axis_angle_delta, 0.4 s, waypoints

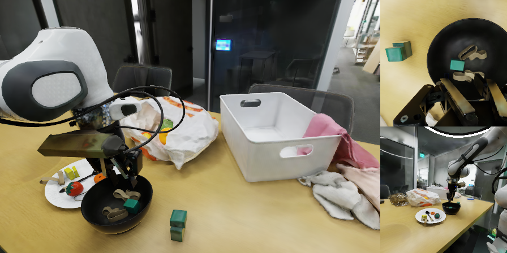R 408 -31 103, 5 -12 -99, -12 99 -12, 49. Camera 114 -328 457, 82 33 -47, 36 -93 -2

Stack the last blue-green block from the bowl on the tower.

position: 0.0 -0.6 -7.2; rotation: 0.22 -0.21 -0.95 4.0; gripper: 4.9
